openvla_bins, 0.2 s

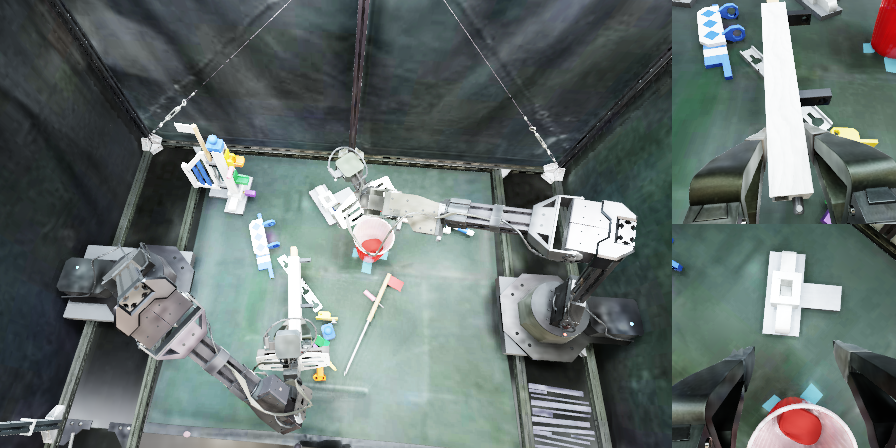R 29 -51 951, -36 -7 93, 79 -56 26, 60. L -93 223 900, -2 -63 78, 100 -7 -3, 25. Camera 984, 1 -42 -91

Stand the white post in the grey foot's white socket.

128 128 128 128 128 128 253 128 121 92 130 131 129 0
